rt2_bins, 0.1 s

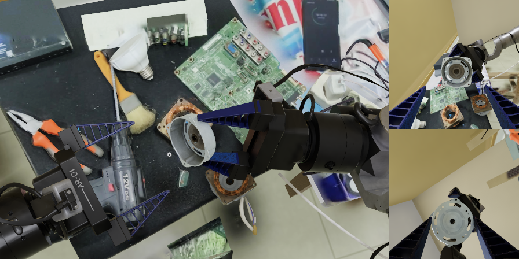R 352 45 226, 12 97 22, -51 25 -82, 74. L 321 117 242, 42 -90 -7, -89 -40 -21, 102. Camera 185 59 1022, 22 -1 -98, -6 -100 0

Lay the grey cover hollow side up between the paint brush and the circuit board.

0 128 128 129 130 130 128 175 128 128 129 127 128 126 0
